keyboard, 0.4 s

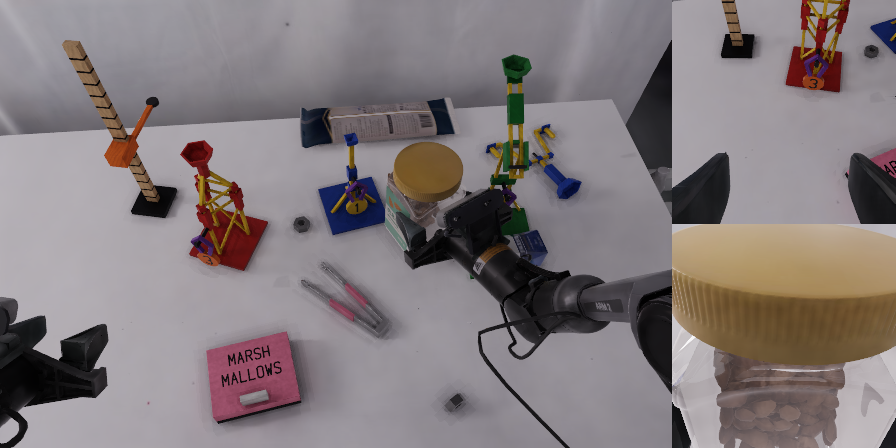R 108 603 450, -46 26 85, 88 -1 48, 84. L -298 495 219, 12 61 78, 99 0 -15, 60. Camera 707, -3 82 58, 100 4 0

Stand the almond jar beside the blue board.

R> d1 f25 s3 k2 l1 x14
